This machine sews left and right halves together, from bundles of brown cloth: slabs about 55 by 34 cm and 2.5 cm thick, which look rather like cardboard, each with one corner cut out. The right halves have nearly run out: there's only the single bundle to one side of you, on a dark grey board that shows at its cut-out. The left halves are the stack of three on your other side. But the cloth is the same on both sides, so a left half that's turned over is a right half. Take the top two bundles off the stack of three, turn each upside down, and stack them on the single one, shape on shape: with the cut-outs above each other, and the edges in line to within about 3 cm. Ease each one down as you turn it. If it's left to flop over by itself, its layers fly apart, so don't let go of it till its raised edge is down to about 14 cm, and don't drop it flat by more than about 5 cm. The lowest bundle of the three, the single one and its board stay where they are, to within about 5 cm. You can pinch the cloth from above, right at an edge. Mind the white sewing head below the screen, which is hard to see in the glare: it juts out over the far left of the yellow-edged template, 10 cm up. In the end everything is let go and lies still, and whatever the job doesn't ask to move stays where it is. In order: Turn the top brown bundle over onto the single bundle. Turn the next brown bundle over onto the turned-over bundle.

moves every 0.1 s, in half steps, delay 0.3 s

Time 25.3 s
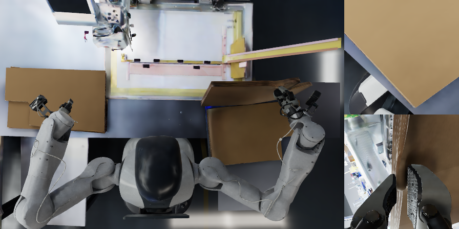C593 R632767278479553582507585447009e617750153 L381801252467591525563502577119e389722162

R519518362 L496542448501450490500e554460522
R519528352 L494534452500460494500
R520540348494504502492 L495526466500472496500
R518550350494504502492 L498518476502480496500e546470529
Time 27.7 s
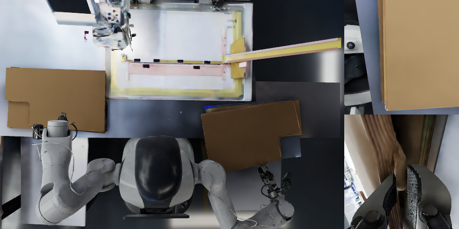C593 R644842176480556580507582444009e586773115 L377817233470595506503495600119e418703175

R504502504498502500492
R506504504498504500492
R515508507500508500492
R521512508500510500492e512490505
R517510509502508500492e515488507
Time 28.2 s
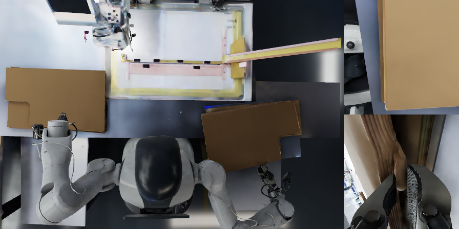C593 R644843176481557580507582443009e586773115 L377817233470595506503495600119e419703176

R510506505500506500492
R508504499500504500520
R504500496500502500520
R503498482500500500515
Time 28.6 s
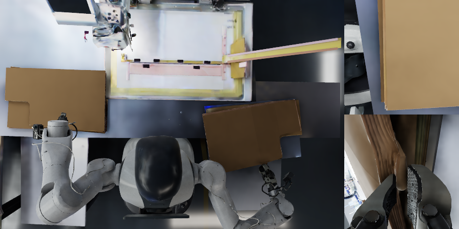C593 R647844177485557581504582443009e588772116 L377817233470595506503495600119e419703176

R502494470
R504474468e500472502
R504452474e496458504
R499434486494500500500
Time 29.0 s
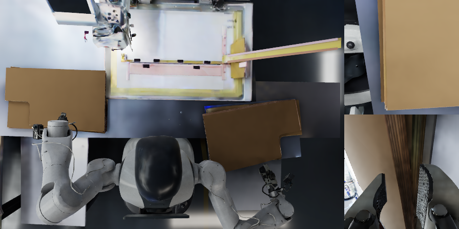C593 R648844175486557581504582443027e588771116 L377817233470595506503495600119e419703176

R498420504
R489418539490498499540
R483422564484498499540
R476420598476496500540
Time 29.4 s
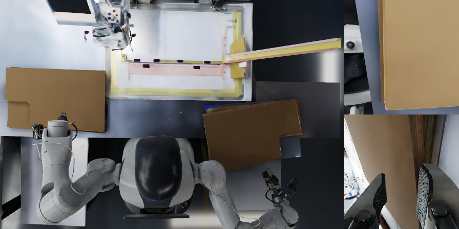C593 R649834172486557581503582443027e587763117 L377817233470595506503495600119e419703176

R471422621468496498540e496388554
R463426639466492497540e505390570
R461432643462492497534
R461446649462492497519
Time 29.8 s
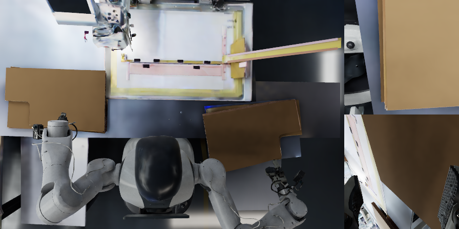C593 R647817187487567573502574433078e584747122 L377817233470595506503495600119e419703176

R462460651464492497507
R462480651462492497500
R464492651462492497500
R468500633468492498500e556480624
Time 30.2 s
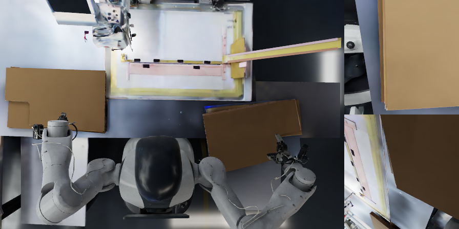C593 R641803217487583554504554416119e588728139 L377817233470595506503495600119e419703176

R473506614474494498500e539488621
R480506584482496499500
R486506557484496499500
R494504529492498499500
